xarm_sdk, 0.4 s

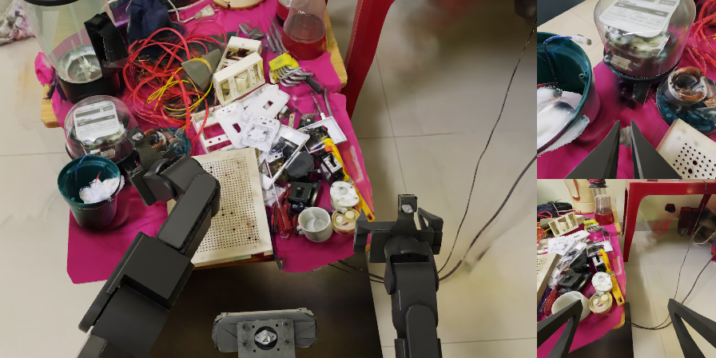R 447 -241 147, 93 -3 -37, -3 -100 0, 99. L 610 223 73, 51 57 -65, 70 -71 -8, 12. Camera -110 10 1094, 56 -3 -83, -6 -100 0
right.set_servo_cartesian([447.4, -241.3, 147.5, 179.9, -68.3, -1.9])
right.set_gripper_position(844)
left.set_servo_cartesian([610.1, 222.6, 72.6, -173.4, -49.0, 39.5])
left.set_gripper_position(101)

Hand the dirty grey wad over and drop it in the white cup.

right.set_servo_cartesian([455.3, -210.8, 150.0, 200.3, -60.1, -13.4])
right.set_gripper_position(373)
left.set_servo_cartesian([604.0, 208.9, 99.6, -181.2, -52.4, 32.5])
left.set_gripper_position(0)
